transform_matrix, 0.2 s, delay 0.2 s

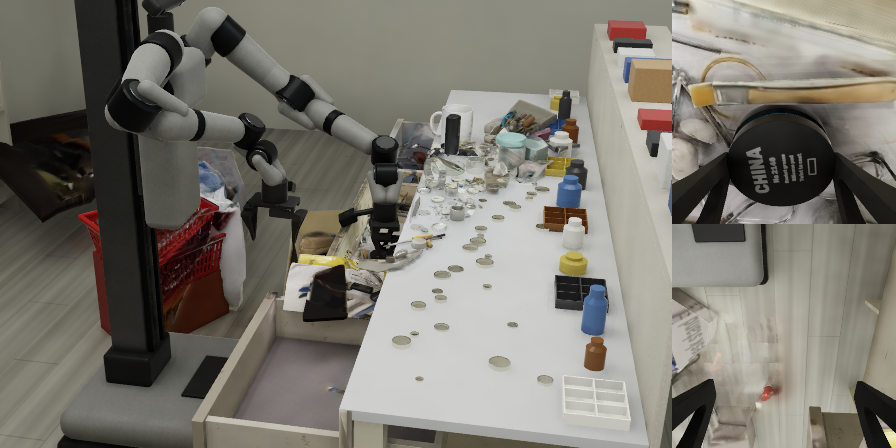R 294 -188 -37, -4 -1 -100, 100 -1 -4, 89. L 508 17 -146, -2 0 -100, -23 97 1, 63. Camera 802 -1968 775, -19 90 -39, 98 20 0
right matrix: 0.014 0.999 -0.039 0.294 1.000 -0.015 -0.009 -0.188 -0.009 -0.038 -0.999 -0.037; gripper: 0.089
left matrix: -0.972 -0.233 -0.022 0.508 -0.233 0.972 0.003 0.017 0.021 0.008 -1.000 -0.146; gripper: 0.063

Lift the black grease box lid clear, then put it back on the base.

left matrix: -0.973 -0.227 -0.028 0.505 -0.227 0.974 -0.007 0.015 0.029 -0.001 -1.000 -0.151; gripper: 0.057
